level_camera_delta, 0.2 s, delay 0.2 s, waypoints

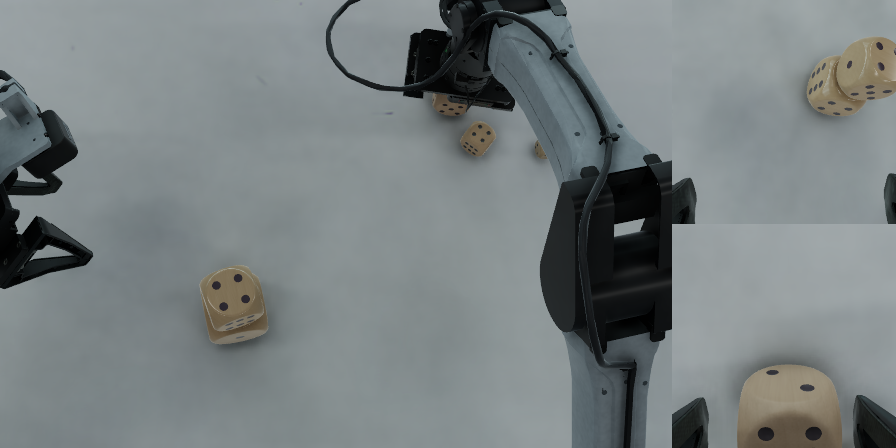R 211 942 457, 1 98 19, 99 1 -11, 71. L -177 822 256, 69 72 3, 42 -36 -83, 92. Camera 972, 8 95 30, 100 -9 0

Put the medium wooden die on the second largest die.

R504508496499501500495 L500500500500500500501
